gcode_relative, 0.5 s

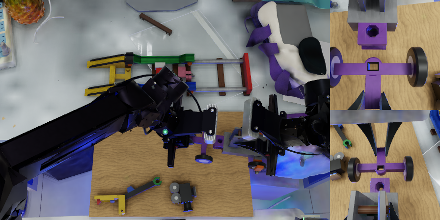R 218 -174 135, 14 77 -62, 98 -18 0, 22. L 234 -80 85, -10 -56 -82, -99 17 0, 14. Camera -5 -2 855, 37 -2 -93, -4 -100 1

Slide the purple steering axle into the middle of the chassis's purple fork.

T1 G91 G1 X0.0 Y0.0 Z0.0 A0.0 B0.0 C0.0 S0.0
T2 G91 G1 X-1.2 Y-6.2 Z1.4 A0.0 B0.0 C0.0 S0.0
